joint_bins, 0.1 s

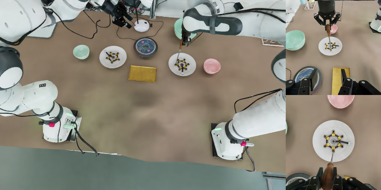R joints 15 7 20 -114 -5 120 118, 483 -204 273, 3 -2 -100, -98 -18 -2, 24. L joints 27 -17 -54 -122 -63 119 91, 447 113 421, 2 -70 -71, -100 -2 0, 49. Camera -230 -12 1044, 40 3 -92, 9 -100 1

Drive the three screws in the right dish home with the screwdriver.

130 128 126 128 128 128 167 0 128 128 128 128 128 128 128 139
